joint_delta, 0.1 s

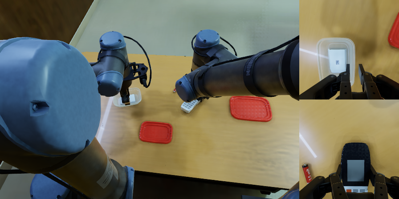R joints -49 -109 -119 -42 90 71, 465 -76 13, 0 0 -100, -51 -86 0, 53. L joints -84 -89 -135 -45 90 77, 386 212 56, 1 0 -100, -95 -31 -1, 20. Camera -105 2 760, 58 13 -81, 14 -99 -7

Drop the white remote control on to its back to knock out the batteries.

R500508501491500500460 L500500500500500500499
